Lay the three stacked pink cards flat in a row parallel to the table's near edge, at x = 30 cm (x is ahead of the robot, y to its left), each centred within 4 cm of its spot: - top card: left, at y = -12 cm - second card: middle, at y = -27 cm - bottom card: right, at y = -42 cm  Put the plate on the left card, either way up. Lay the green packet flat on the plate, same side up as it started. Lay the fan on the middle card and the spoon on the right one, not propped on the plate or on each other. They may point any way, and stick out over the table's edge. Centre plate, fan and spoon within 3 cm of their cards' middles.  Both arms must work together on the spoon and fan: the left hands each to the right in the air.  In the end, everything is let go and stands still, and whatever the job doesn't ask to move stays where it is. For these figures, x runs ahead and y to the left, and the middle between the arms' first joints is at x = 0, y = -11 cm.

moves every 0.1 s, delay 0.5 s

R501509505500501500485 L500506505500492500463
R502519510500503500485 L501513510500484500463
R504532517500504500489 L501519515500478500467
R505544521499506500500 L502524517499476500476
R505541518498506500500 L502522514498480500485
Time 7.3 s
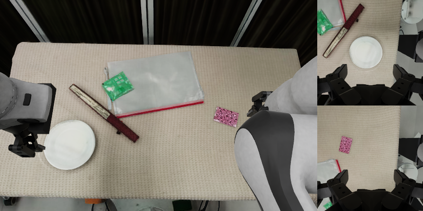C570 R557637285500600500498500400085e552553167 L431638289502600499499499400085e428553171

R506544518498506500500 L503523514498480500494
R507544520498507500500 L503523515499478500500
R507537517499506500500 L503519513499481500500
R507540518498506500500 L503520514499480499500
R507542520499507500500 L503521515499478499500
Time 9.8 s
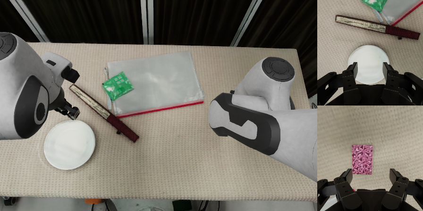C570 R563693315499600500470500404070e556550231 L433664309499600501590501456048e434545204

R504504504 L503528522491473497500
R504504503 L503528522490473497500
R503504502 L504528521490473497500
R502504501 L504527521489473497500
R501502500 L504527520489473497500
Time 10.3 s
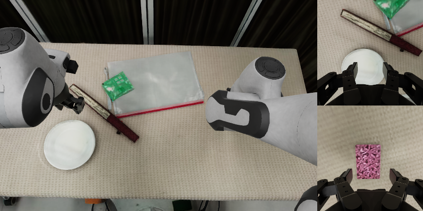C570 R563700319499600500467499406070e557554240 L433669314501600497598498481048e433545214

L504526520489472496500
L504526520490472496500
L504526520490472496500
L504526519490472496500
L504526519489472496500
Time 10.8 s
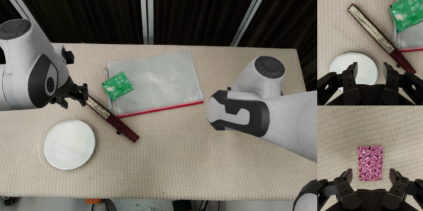C570 R564701320500600500466500406070e558555241 L434678321506599490599495514048e429548229

L504519515491480496500
L504518514492482496500
L505517513493482497500
L505516512493482497500
L505512509494487497500
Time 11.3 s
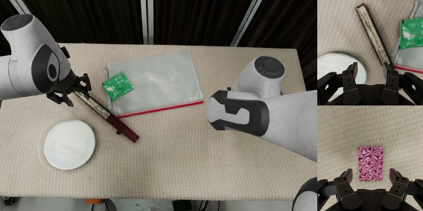C570 R564701320500600500466500406070e558555242 L434686327513598484589495546048e425553242

L505511508494489497500
L504510507494489498500
L504511507494489498500
L504511507495489498500
L505512507495488497500
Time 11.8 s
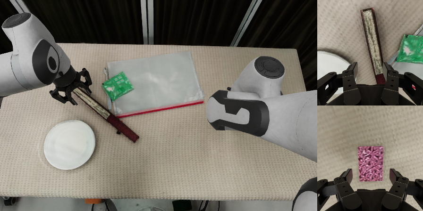C570 R564701320500600500466500406070e558555242 L434691331520596481577497564048e423557249

L505510506495490498500
L505508505496493498500
L504506503497496498500
L505504502497497498500
L504504501497498499500
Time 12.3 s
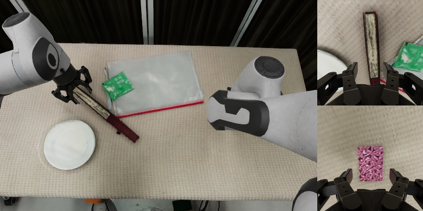C570 R564701320500600500466500406070e558555242 L435694334523595480569498573048e422559253

L504503501497498499500
L504504501
L503503501
L502502501
hold
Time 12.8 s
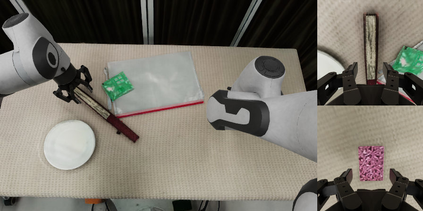C570 R564701321500600500466500406070e558555242 L435695335525595480564499576048e421561255

hold
hold
hold
hold
hold
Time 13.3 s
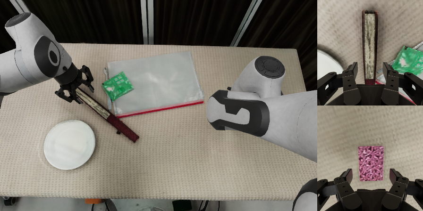C570 R564701320500600500466500406070e558555242 L436696335526594478563500577048e422562256

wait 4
R502510500 L502507496
R503517500 L504513495
R504523500500499500500 L505518493
R504524502 L504521495
R504523504 L503522498
R505520505 L501520501
R505517506 L500519502
R505514507 L500517502
R505513507 L499516503
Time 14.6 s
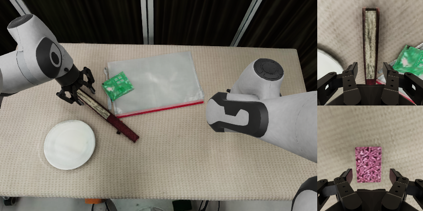C570 R564703319500600499466499406070e558555242 L437698334526594477564501577048e422562257

R505513508 L499515503
R505512508 L499513503
R505511508 L500511503
R505509508 L500508504
R505508508 L500507504
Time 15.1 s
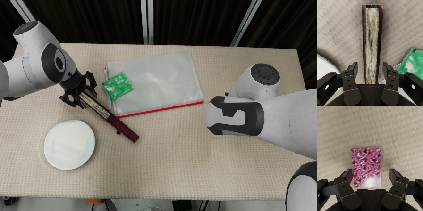C570 R564708318500600499466499406070e558557246 L438703333527593476563502577048e421564260

R505507508 L499506504
R504505507 L499506504
R503503505 L500505503
R501501502 L500504501
L500502500
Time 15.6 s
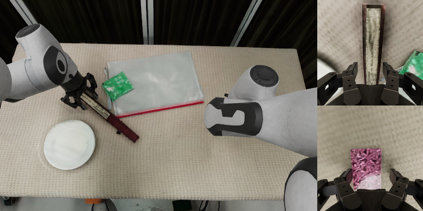C570 R564709318500600499466499406070e558558247 L438705333527593476563502578048e421565261

hold
R499498499
R499498499
R499498499
R499498499
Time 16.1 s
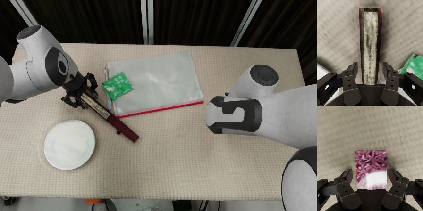C570 R565711320500600500467500406070e559560249 L438707334526594478563501578048e421566262

R499498499
R499498499
R499498499
R499498499
R499498499500500500485 L500499499500500500460
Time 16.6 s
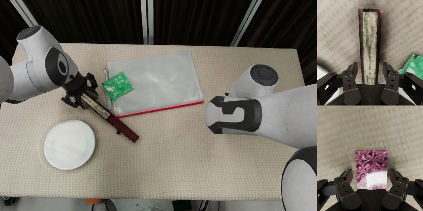C570 R565711320500600500467500406070e559560249 L437707334526594478563500577048e421566262

R499498499500500500485 L500499499500500500460
R499499498500500500489 L500499499500500500460
R500502498 L500499499500500500466
R500503497 L500499499500500500469
R500503497 L500499500500500500469
R500502498 L500499500500500500469
R500502499
R500502499
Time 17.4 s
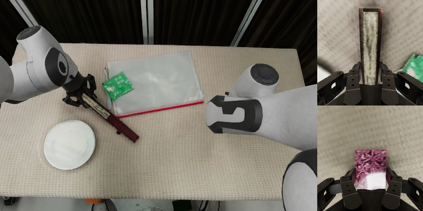C570 R565710321500600500467500405055e559559249 L437707334526594478563500577031e421566262

R500502499
R500502499
R500502499
R500502499
R500502499
R500502499
R500502499
R500502499
R500502499
R500502499
R500502499
R500502499
R500502499
R500502499
R500502499
R501490495 L500487500
R501479491500499500500 L500474500
R503478476499495501500 L496466498500498500490
R505478463499491501500 L493461495500497500490
R507480454498490501500 L489462492499496500490
R508483448498489501500 L477470486498491500490
R508485448498489501500 L467476482498487500490
R508487448499488501500 L459482478498484500490
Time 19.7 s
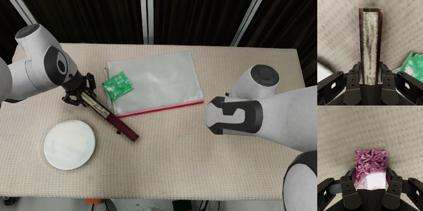C570 R565710319500600500468500405055e559558247 L437704334526594479563500577031e422565260

R505488463500491501500 L468488481498487500490
R505488464500492501500 L468488481498487500490
R505489466501492500500 L471487483498487500490
R506490467501492500500 L471487484498487500490
R506490469501492500500 L472487485498487500490
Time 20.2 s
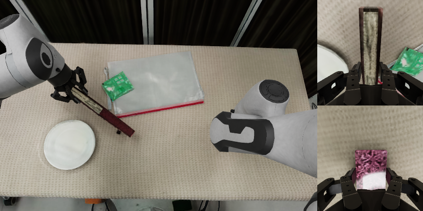C570 R567707303500600496480496402055e559553238 L431693333528594482558498582031e422559252

R506490478501494500500 L481490488498490499490
R507492483501495500500 L490493491497493499490
R507495486501495500500 L498496494497496499490
R507497487501496500500 L501498497497497500490
R507498488500496500500 L502499498498498500490
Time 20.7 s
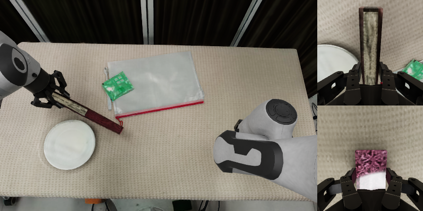C570 R568706289500600494491494401055e559550230 L418689327530594487545498589031e420555246

R506497491 L502499498498498500490
R506499496 L501499498
R506500499 L501499499
R506503500
R506505500
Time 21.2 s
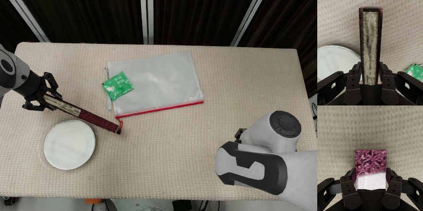C570 R569706282500600494496494400055e558548226 L414687325531594488540499592031e419554243

R506505500
R506504501 L498499500
R506502502 L498500500
R506501502 L498500500
R506500503
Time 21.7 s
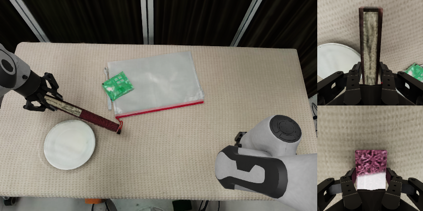C570 R569707280500600494498494400055e558548226 L415687325532594487538500592031e419554243

R506500503
R505500503
R503500503
R501500503
R499500503
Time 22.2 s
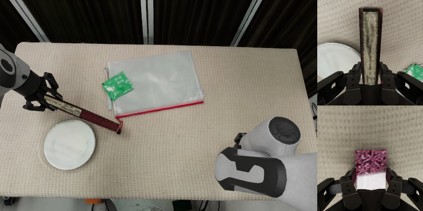C570 R569708280500600494498494400055e559549227 L415687325532594487538500592031e419554243

R498500503
R498501502
hold
hold
hold
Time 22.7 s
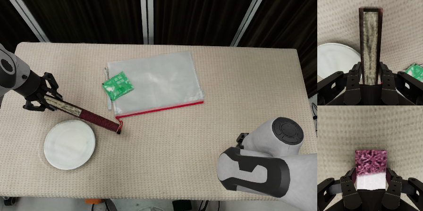C570 R571708280500600494498494400055e559549227 L415687325532594487538500592031e419554243

hold
hold
hold
R500501500e500501502
R500506500e502503507
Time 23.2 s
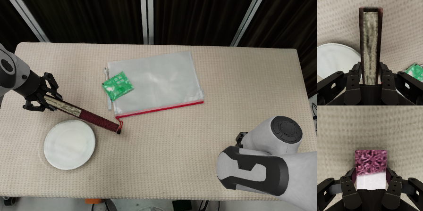C570 R570708281500600494499494400055e559549228 L414687325531594487539500592031e419554243

R500508500e502504510
R500507500e502503510
R500505501
R500503501
R500502501
R500502501
R500502501
R500502501
R500502501
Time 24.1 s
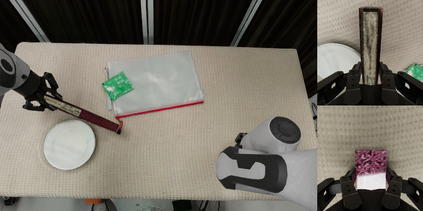C570 R570710280500600494499494400055e560550230 L414687325531594487539500592031e419554243

R500502501
R500502501
R500502501
R500502501
R500502501
R500502501
R500502501501500500506
R500502500501500500506
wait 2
R500500499501500500494
R500500499500500500494
R500500498
R500501496
R500501496
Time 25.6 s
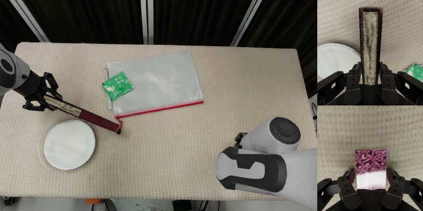C570 R570710280500600494499494400061e560550230 L414687325531594487539500592031e419554243

R500501496
R500501496
R500501496
R500501496
R500501496
R500501496
R500501496
R500501496
R500501496
R500501496
R500501496
R500501496
R500501496
R500501496
R500501496
R500501496
R500501496
R500501496
R496490496
R493478496
R478477497
R463478497
R454481496
R447486493
R447489491
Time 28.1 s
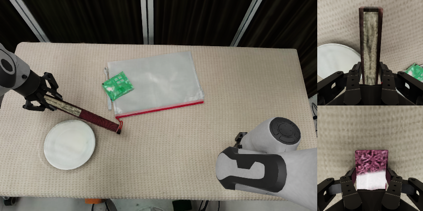C570 R570710281500600495499495400055e560550230 L414687325531594487539500592031e419554243

R448491491
R450492491
R455492492
R462492493
R469492494
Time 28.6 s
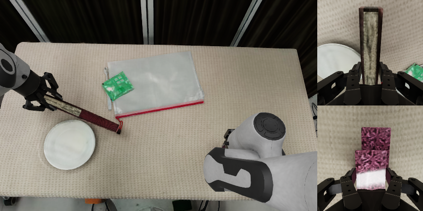C570 R558706283500600496501496400055e555548225 L414687325531594487539500592031e419554243

R475494496
R479496497
R483498498
R485499498
R489499498
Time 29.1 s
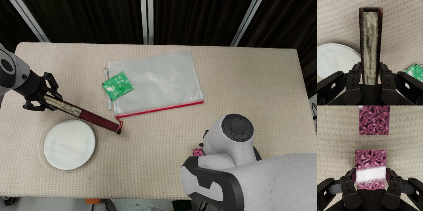C570 R541705282500600495501496400055e551548224 L414687325531594487539500592031e419554243

R492502498
R494505498
R494507499
R495508500
R495506501
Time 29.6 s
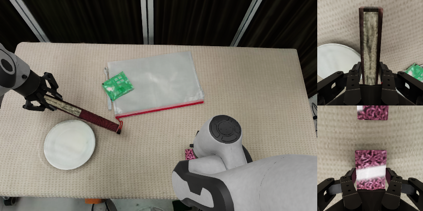C570 R535705281500600496500496400055e549548224 L414687325531594487539500592031e419554243

R496503501
R497501501
R498499502
R498498502
R498498501
